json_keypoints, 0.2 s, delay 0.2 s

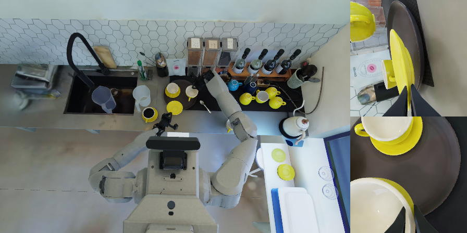R 703 -134 126, 7 47 -88, 89 -43 -16, 9. L 504 38 71, 80 -44 -41, -35 20 -91, 4. Camera 34 -22 1393, 32 2 -95, 2 -100 -1
{"right": {"points": [694.9, -189.6, 232.3, 690.5, -127.5, 128.7, 716.2, -140.0, 124.1]}, "left": {"points": [407.8, 91.1, 120.0, 499.4, 40.2, 60.3, 507.9, 35.4, 82.2]}}

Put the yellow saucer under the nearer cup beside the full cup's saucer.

{"right": {"points": [694.9, -189.7, 232.2, 694.5, -129.5, 127.9, 712.3, -138.1, 124.8]}, "left": {"points": [337.5, 128.7, 81.8, 436.9, 86.3, 28.6, 443.6, 83.5, 47.2]}}
